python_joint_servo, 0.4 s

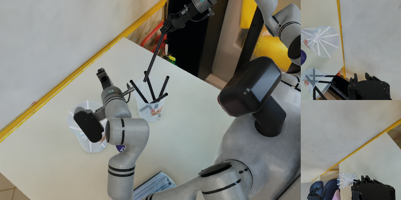R joints 34 76 -65 -84 -94 -90 219, 455 -222 311, 51 59 -63, -16 -65 -74, 10. L joints -38 -88 83 121 126 77 -305, 458 80 341, 71 -53 -47, 54 -1 84, 33. Camera -21 495 1088, 35 -47 -81, -80 -60 0
right.servo_j([0.595, 1.318, -1.140, -1.464, -1.647, -1.579, 3.823])
right.gripper.move(0.010)
left.servo_j([-0.671, -1.545, 1.440, 2.106, 2.207, 1.345, -5.326])
left.gripper.move(0.033)

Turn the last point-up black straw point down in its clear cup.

right.servo_j([0.509, 1.517, -1.027, -1.362, -1.518, -1.463, 3.892])
right.gripper.move(0.008)
left.servo_j([-0.480, -1.590, 1.390, 2.035, 1.973, 1.136, -4.996])
left.gripper.move(0.034)
